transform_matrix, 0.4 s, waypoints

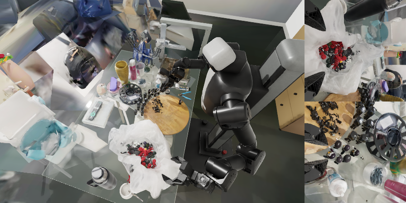R 387 -206 80, 50 1 -87, 1 -100 -1, 32. L 263 446 222, 75 -31 -59, -38 -92 0, 92. Camera 302 651 1172, 10 -55 -83, -98 -19 0
right matrix: 0.867 0.006 0.499 0.387 0.001 -1.000 0.010 -0.206 0.499 -0.008 -0.867 0.080; gripper: 0.032
left matrix: 0.546 -0.382 0.746 0.263 -0.224 -0.924 -0.309 0.446 0.807 0.002 -0.590 0.222; gripper: 0.092

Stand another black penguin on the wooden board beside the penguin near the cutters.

right matrix: 0.867 -0.015 0.498 0.407 -0.016 -1.000 -0.003 -0.215 0.498 -0.005 -0.867 0.077
